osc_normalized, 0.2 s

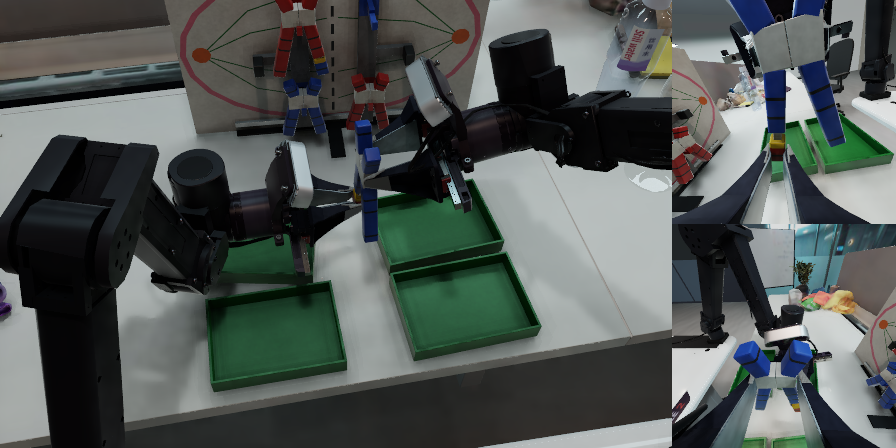R 318 3 198, -3 98 -21, 100 3 -2, 41. L 346 18 108, 4 -100 0, -98 -4 -21, 15. Camera -148 109 715, 60 -8 -79, -14 -99 0

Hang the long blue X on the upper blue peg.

[0.000, 0.000, 0.000, 0.000, 0.000, 0.000, 1.00, -0.005, 0.002, 0.033, -0.001, -0.003, 0.000, 1.00]
